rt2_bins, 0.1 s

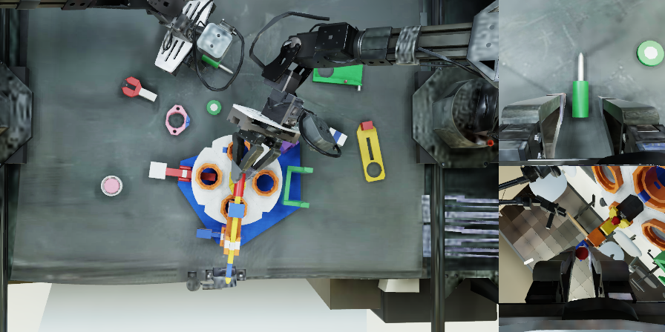R -118 -25 161, -88 40 -25, -8 -66 -75, 16. L 118 39 14, -24 -43 -87, -87 50 -1, 33. Camera -122 0 852, 3 -6 -100, 0 -100 6

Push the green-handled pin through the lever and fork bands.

0 128 128 128 128 128 128 255 128 128 128 128 128 128 118
